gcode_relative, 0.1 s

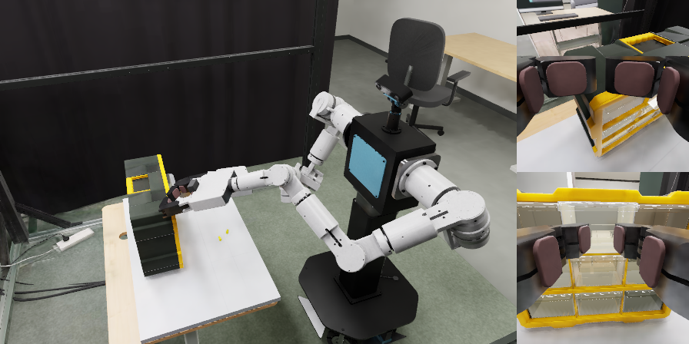R 769 -238 251, 99 -11 0, -11 -99 -3, 43. L 862 -77 335, 80 -47 -38, -51 -86 -2, 0. Base. Camera 893 1023 1174, -28 -78 -56, -94 34 0

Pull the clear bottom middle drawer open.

T1 G91 G1 X0.0 Y0.0 Z0.0 A0.0 B0.0 C0.0 S39.4
T2 G91 G1 X0.0 Y-0.2 Z0.3
